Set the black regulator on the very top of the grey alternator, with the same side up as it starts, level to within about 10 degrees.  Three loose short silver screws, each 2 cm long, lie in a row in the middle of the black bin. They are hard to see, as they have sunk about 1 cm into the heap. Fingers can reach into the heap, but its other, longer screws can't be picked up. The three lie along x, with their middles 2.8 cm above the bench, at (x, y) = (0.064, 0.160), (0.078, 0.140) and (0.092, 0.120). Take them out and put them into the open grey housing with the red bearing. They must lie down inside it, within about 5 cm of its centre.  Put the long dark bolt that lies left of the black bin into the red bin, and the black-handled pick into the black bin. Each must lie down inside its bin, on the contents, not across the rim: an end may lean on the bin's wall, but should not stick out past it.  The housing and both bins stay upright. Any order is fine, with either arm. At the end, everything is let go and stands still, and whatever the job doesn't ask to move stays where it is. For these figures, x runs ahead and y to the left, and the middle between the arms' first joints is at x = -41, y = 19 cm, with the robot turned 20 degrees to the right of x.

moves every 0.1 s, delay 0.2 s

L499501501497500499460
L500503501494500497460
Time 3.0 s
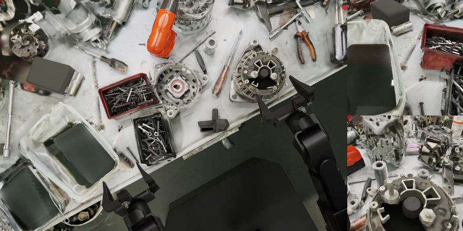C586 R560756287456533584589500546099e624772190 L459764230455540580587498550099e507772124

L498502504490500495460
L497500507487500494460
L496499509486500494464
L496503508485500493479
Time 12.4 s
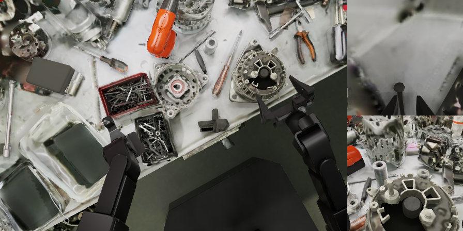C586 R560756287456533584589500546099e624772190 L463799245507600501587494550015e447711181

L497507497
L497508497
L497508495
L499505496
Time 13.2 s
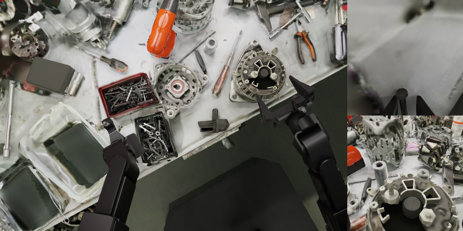C586 R560756287456533584589500546099e624772190 L462801244507600501586493550015e447712180

L499502498
L499502498
hold
hold
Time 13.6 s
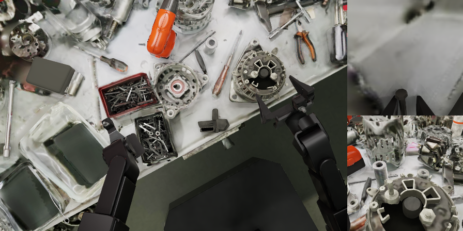C586 R560756287456533584589500546099e624772190 L462802244507600502586493550015e447713180

L499501499500500500484
L499501499500500500484
L502500500500501500495
L503500500
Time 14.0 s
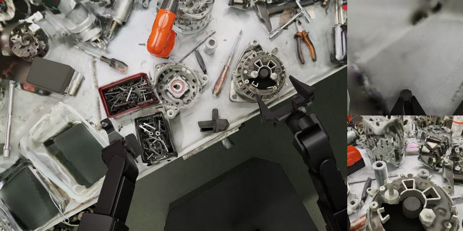C586 R560756287456533584589500546099e624772190 L461802244507600501586493551004e447713180

L503500500
L503500500
L503500500
L502501500
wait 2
L502491500501500500497
L502481500502499500497
L501461505504498500497
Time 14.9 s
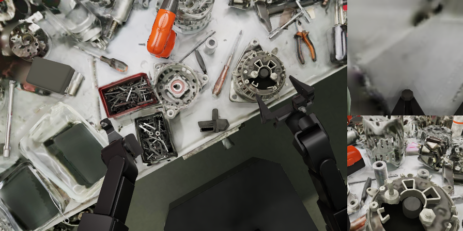C586 R560756287456533584589500546099e624772190 L462801243507600501586494551004e446712179

L496444511505497500497
L488439531509495501497
L489444548512494501497
L492463547510494501497e506492515
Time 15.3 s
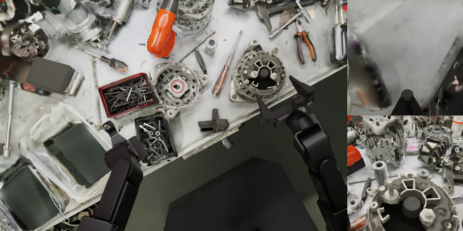C586 R560756287456533584589500546099e624772190 L463790245506600504584493554004e445709179

L495475545507494501497e512498520
L496481538506495500497
L493485536506495500497
L488484540507494501497
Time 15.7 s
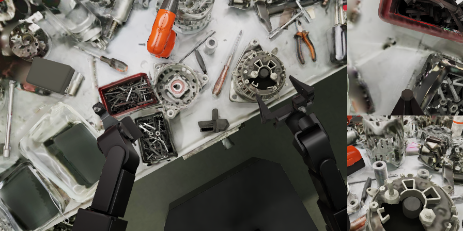C586 R560756287456533584589500546099e624772190 L462781259505599513580488558004e447706184

L490484535506494501497
L492486536506495501497
L490490538506495501497
L489495540506493501497
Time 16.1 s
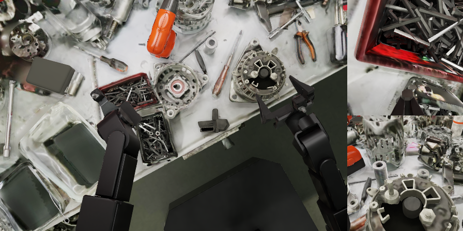C586 R560756287456533584589500546099e624772190 L461781270504598518578485561004e453707192

L490496539507492501497
L489503529505493501497
L489508520503494501496
L490504511502496501497
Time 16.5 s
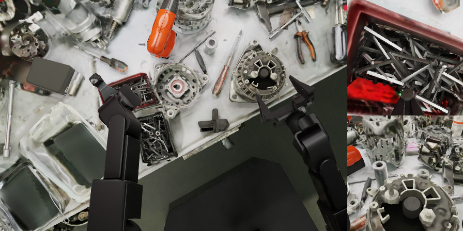C586 R560756287456533584589500546099e624772190 L460783283502597525574482564004e461708199

L493503507502496500496
L494506504502497500497
L498508503
L500507503501498499497
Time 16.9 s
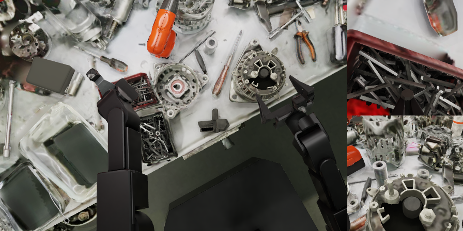C586 R560756287456533584589500546099e624772190 L457787286499596527572482567004e466709203

L499503504e504506500
L498502504502498500497
L500502503502498498497
L501502503
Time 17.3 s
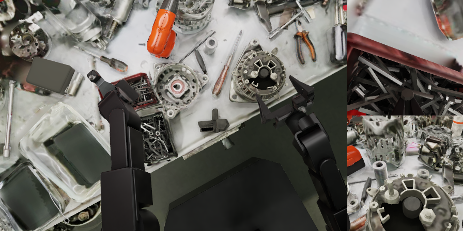C586 R560756287456533584589500546099e624772190 L457790286498596528572482567004e468711204

L499501504502498500497
L499500505
L500498503
L500496503
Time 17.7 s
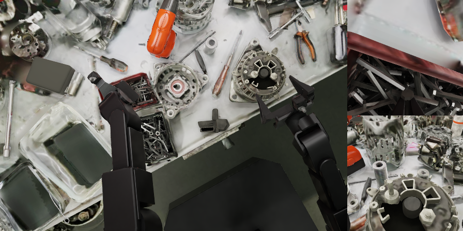C586 R560756287456533584589500546099e624772190 L457793286498596529571481568004e469713204

L500496504
L500496504
L500496503
L500496503
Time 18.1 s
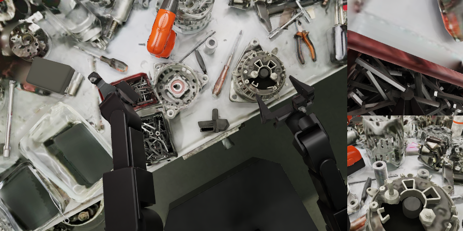C586 R560756287456533584589500546099e624772190 L457793286498596529571481568004e469713204

L500496503
L500496503
L499497502
L500498501
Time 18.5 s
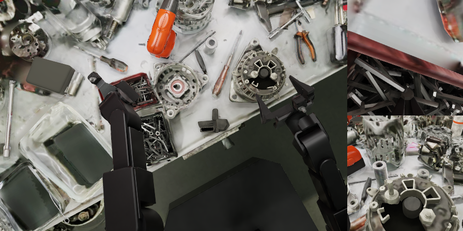C586 R560756287456533584589500546099e624772190 L457793286499596529571480568004e469713204

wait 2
L499499500500500500514
L499499500500500500511
L500491500499502500509
L501483499498504499500
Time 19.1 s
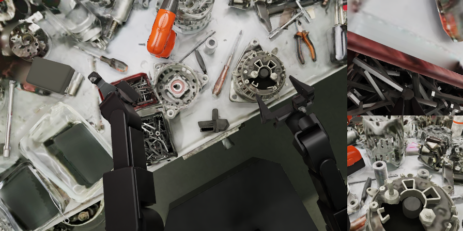C586 R560756287456533584589500546099e624772190 L457793286499596529571480568014e469713204

L504474493497509500500
L504468486496512502500
L503472477496513503515
L511477475495515502515
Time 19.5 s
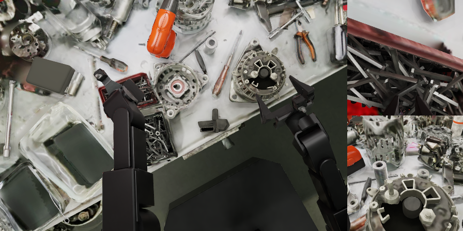C586 R560756287456533584589500546099e624772190 L462786283504597523576482562014e465711202

L518482476495516502509
L516484477495514502500
L513489477495512502500
L509493477496511503500e488498487
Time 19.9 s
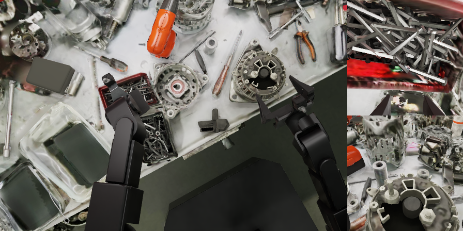C586 R560756287456533584589500546099e624772190 L469780274508599514586486548028e457707196

L508497478496510503500e490500488
L510501479497508501500
L504502486498504501500
L502504486497504502500
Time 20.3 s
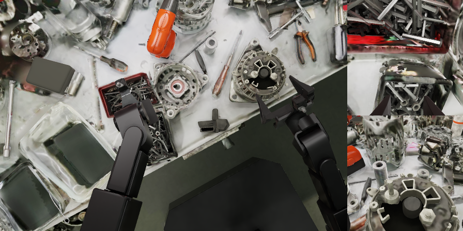C586 R560756287456533584589500546099e624772190 L474777267507599509592490537028e454705193

L501505485497504502500
L500504485497504502500
L498504487498503501500
L498504488498502501500
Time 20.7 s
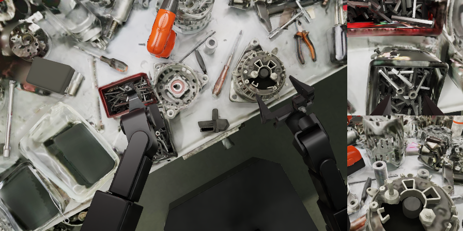C586 R560756287456533584589500546099e624772190 L477777264506600506594492532028e453705192

L499504488498502501500e496494498
L498505490498502502500e497493499
L496503490498503503500
L495497494499502502500
